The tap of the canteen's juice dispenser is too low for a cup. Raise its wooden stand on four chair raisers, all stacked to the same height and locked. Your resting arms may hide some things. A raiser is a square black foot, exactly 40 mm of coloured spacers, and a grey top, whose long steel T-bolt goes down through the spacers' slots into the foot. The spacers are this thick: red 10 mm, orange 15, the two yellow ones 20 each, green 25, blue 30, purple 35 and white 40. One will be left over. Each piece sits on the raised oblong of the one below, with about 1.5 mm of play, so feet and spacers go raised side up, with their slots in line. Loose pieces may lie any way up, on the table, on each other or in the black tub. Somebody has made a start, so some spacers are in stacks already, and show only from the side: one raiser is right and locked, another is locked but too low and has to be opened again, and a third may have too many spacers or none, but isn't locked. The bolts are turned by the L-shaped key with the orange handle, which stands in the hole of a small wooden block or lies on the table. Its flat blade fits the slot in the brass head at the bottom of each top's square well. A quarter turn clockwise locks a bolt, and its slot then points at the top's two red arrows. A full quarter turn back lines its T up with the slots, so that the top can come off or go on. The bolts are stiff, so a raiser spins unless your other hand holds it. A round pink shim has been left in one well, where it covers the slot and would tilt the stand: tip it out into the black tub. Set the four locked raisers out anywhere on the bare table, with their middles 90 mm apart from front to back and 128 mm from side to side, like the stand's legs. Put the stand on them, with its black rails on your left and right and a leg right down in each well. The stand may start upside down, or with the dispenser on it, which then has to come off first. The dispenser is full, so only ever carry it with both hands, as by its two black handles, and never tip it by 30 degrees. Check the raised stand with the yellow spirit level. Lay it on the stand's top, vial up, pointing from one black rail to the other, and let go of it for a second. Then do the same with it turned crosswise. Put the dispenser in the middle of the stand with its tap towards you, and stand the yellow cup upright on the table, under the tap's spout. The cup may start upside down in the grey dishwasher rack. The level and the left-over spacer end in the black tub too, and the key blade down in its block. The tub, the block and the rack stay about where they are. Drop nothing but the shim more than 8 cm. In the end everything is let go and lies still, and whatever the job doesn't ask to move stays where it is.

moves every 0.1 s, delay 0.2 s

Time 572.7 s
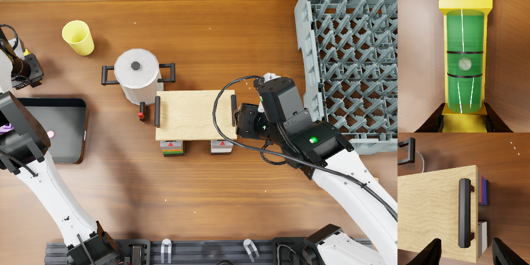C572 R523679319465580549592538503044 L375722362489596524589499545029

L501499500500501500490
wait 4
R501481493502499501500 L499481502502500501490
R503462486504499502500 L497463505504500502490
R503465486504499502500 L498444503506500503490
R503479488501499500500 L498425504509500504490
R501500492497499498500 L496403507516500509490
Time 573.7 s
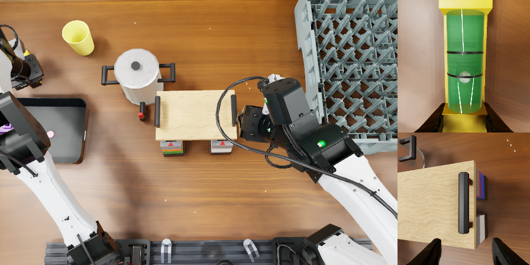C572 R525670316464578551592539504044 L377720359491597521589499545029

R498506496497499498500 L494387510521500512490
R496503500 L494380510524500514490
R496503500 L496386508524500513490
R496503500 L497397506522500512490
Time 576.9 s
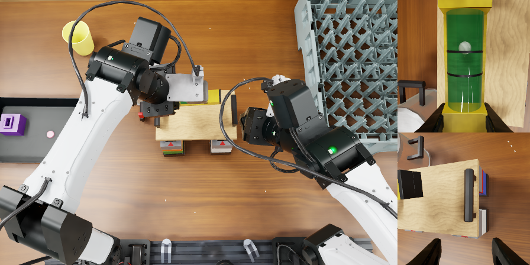C572 R525670313465580548592538504044 L485678326529595513505512401029

L504516500493502501490
L505503500497502499490
L506498501
L506497502
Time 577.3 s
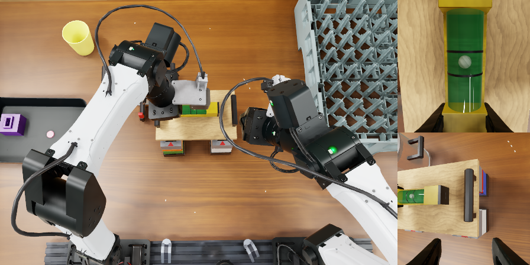C572 R525670313465580548592538504044 L485687325524597501504500400029

L506497502
L506497502
L506497502
L507497503
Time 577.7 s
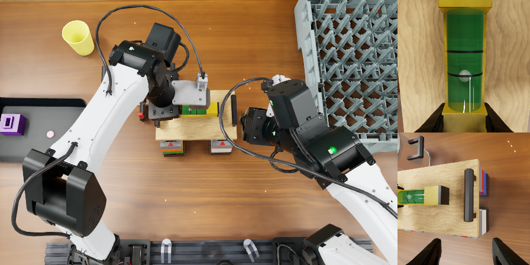C572 R525670313465580548592538504044 L485687325524597500504500400029

L506495503
L505495503
L503496502
L502499501
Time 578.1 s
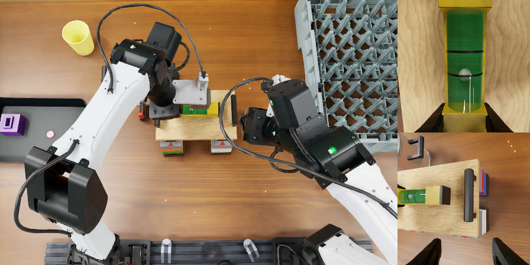C572 R525670313465580548592538504044 L486686326526597501503500400029

hold
hold
hold
hold
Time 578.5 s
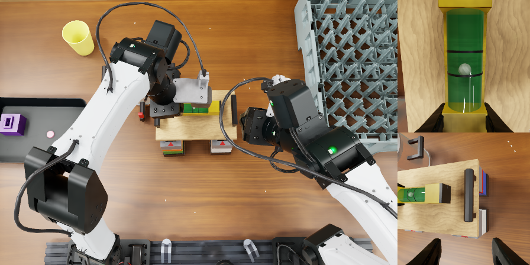C572 R525670313465580548592538504044 L486686326526597501503500400029

hold
L499508497
L499516494499499501490
L499517494
L499513494498499501490
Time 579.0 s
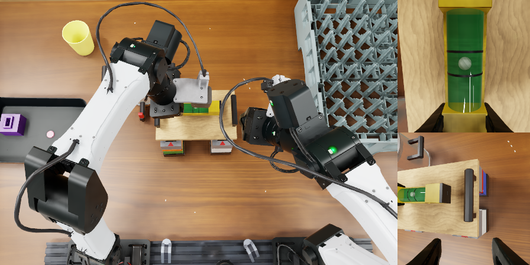C572 R525670313465580548592538504044 L486688326526597501503500400029

L500508498
L500508497500499500490
L499508496
L499508494
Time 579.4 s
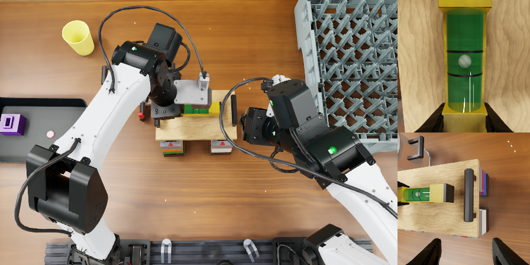C572 R525670313465580548592538504044 L486689327527596502503501400029

L499506494
L499506495
L499504495
L500501497
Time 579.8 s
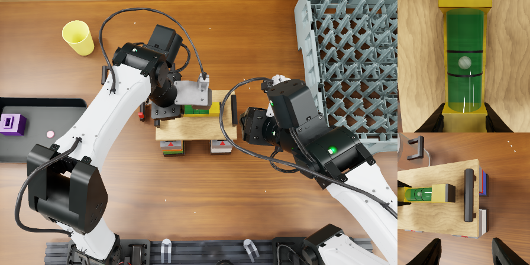C572 R525670313465580548592538504044 L486691326526597501503500400029

L500498498
L500498499
L500499499
hold
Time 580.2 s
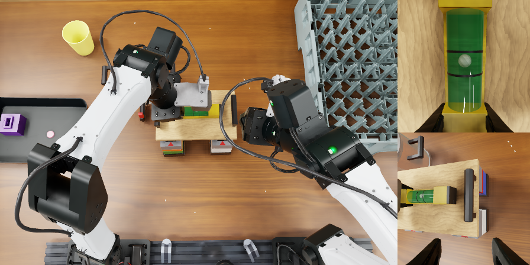C572 R525670313465580548592538504044 L486691325526596501504500400029

hold
hold
hold
L500499500500500501540
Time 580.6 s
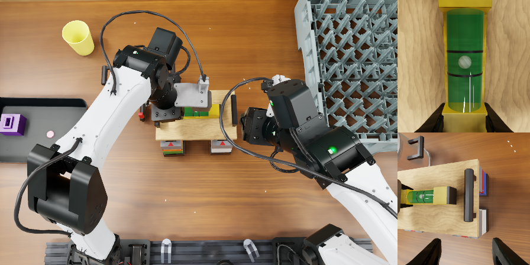C572 R525670313465580548592538504044 L486691325526596501504500400029

L500499500500500501540
L499499500500500501524
L498499501
L498499501
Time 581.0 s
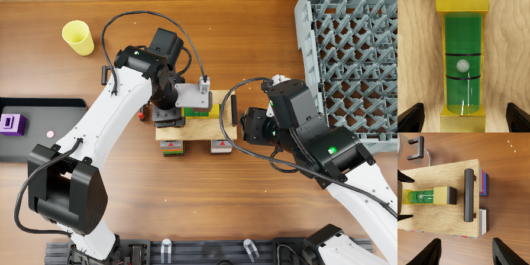C572 R525670313465580548592538504044 L487691325526597501503500400068

L498499502
L498498502
L499498502
L499498503
L500498503
L500498503
L500498502
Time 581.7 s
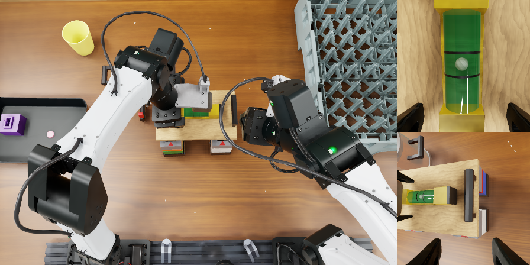C572 R525670313465580548592538504044 L486691325525597501503500400068

hold
hold
hold
hold
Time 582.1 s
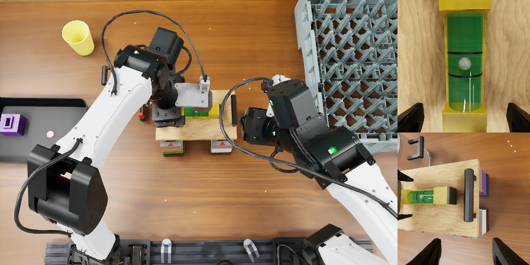C572 R525670313465580548592538504044 L486690325526597501503501400068

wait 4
L500501500500500500460
L500501500500500500460
L500501500500500500470
L500501500500500500489
L500501500500500500490
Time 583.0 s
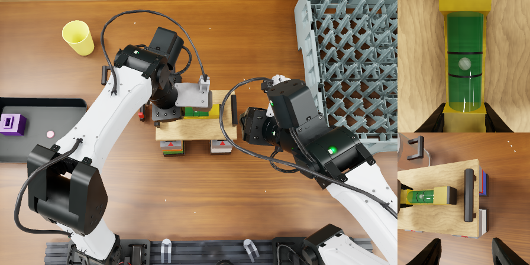C572 R525670313465580548592538504044 L486690325526597501503500400029

L500501499500500500490
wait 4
L500492497500499500490
L501483494500498500490
L503485491500486499490
L509489493502476498490
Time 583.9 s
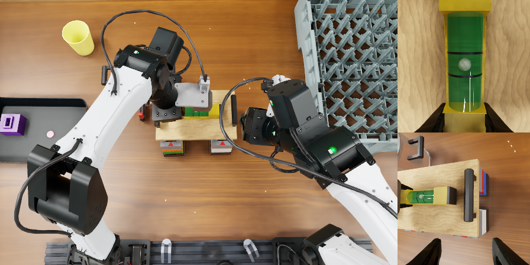C572 R525670313465580548592538504044 L486690324524597500505498400029

L512493492501468498490
L511500489498464499490
L510503491497461499490
L509502493498459499490
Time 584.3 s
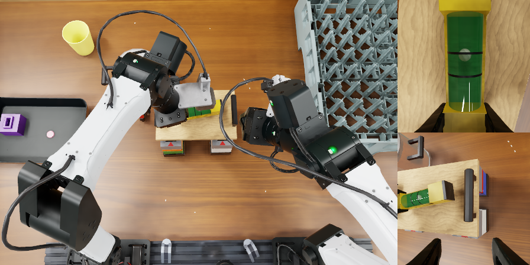C572 R525670313465580548592538504044 L489687322524597510533501405029

L508501494498459499490
L508500495499458499490
L507500495499458499490
L507500496500458499490
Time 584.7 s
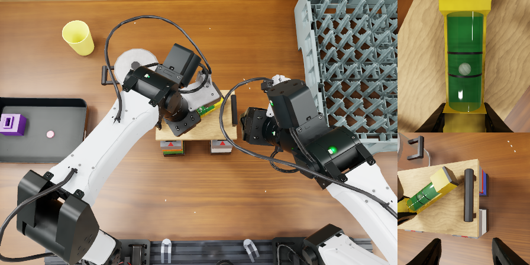C572 R525670313465580548592538504044 L492687320519597517565500424029

L506500497500457499490
L506501497500457499490
L505501497501457499490
L504502497501457500490
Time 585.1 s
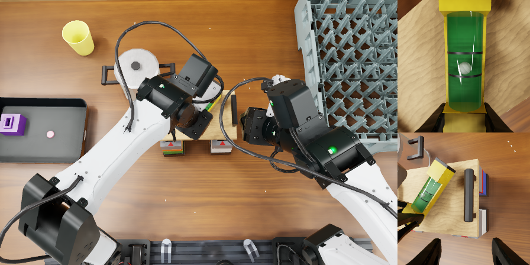C572 R525670313465580548592538504044 L495687318513597521587499451029

L501505496500459501490
L499508498500460502490
L499511503501471501490
L499512507502481501490
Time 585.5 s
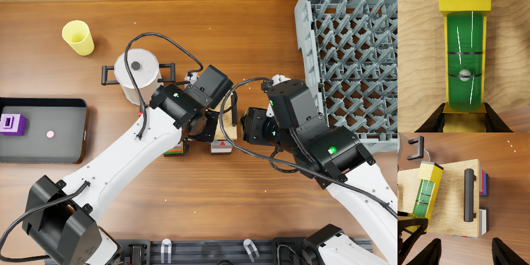C572 R525670313465580548592538504044 L496688314504597523599499487029

L500508508503490501490
L501508507503495502490
L500509504502497503490
L499509503501498503490
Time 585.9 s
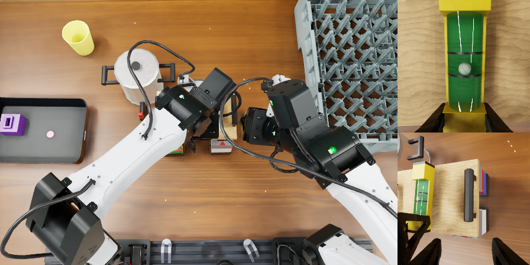C572 R525670313465580548592538504044 L497688316503597525600497502029

L499510502500499503490
L499510501500500503490
L499510501500500504490
L498509500499500504490
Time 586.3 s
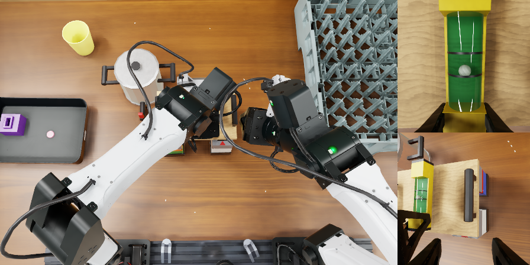C572 R525670313465580548592538504044 L497689316503596527600497503029

L499507500
L499503500
hold
hold
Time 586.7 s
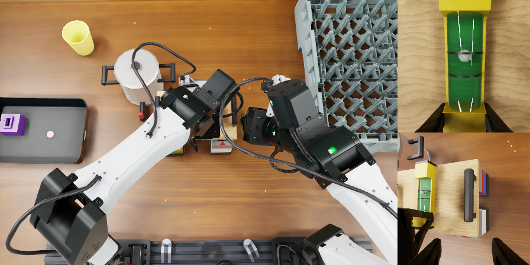C572 R525670313465580548592538504044 L497690316500597526600499503029

hold
L500500500500500500540
L500500500500500500540
L500500499500500500523
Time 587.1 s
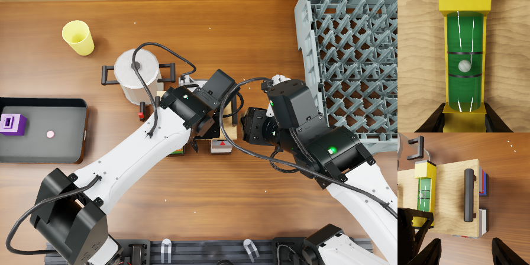C572 R525670313465580548592538504044 L496690316500597526600500503044

hold
hold
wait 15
L500500500500500499460
L500500500500500499460
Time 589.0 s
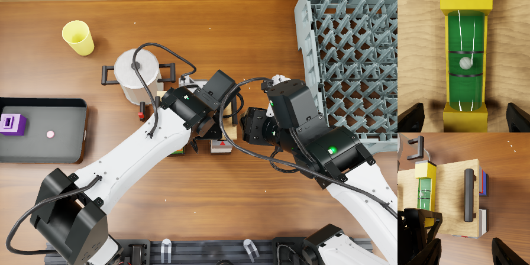C572 R525670313465580548592538504044 L496691316499597526600500503057

L500499500500500499471
L500498501500500499489
L500499501500500499490
L501498501500500499490
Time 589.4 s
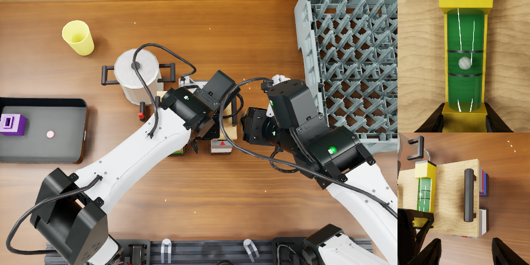C572 R525670313465580548592538504044 L496691316499597526600500503029

L500499500
L500498501
L500498501
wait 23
L500481503502499499490
L500463505504499497490
L481449505507498496490
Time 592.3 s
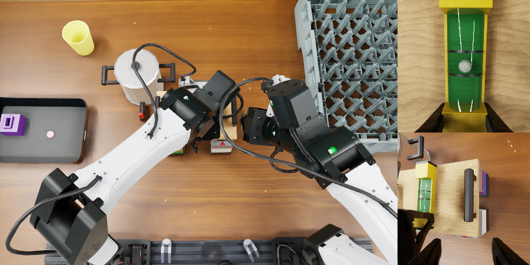C572 R525670313465580548592538504044 L497690316500597525600499503029

L462444503508498497490
L441444501508498499490
L435446502509499500490
L434450502509501502490
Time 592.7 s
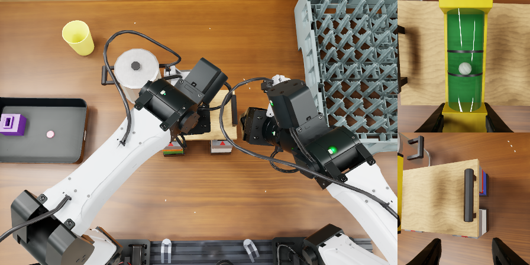C572 R525670313465580548592538504044 L487672315503595531600494507029

L435451501508503503490
L435460497504504505490
L434470493501505505490
L436504489496506505490
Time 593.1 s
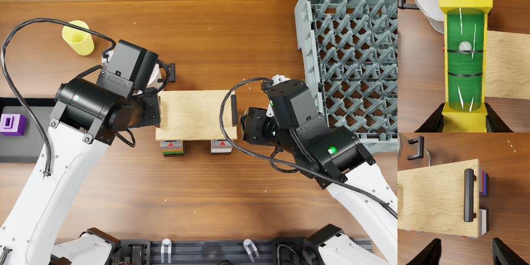C572 R525670313465580548592538504044 L460653314501592540599494513029

L438532487492508504490
L450564486488511502490
L461581489487512501490
L467586491487512499490
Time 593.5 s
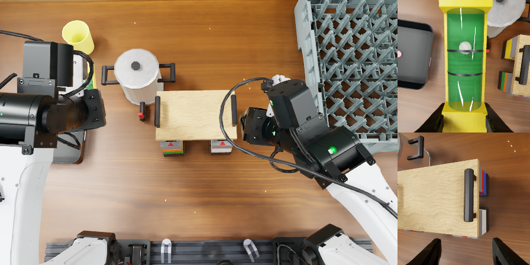C572 R525670313465580548592538504044 L440658311497593538599497516029

L466583490488511498490
L465579490490510498490
L465582490489509497490
L466582489489509496490
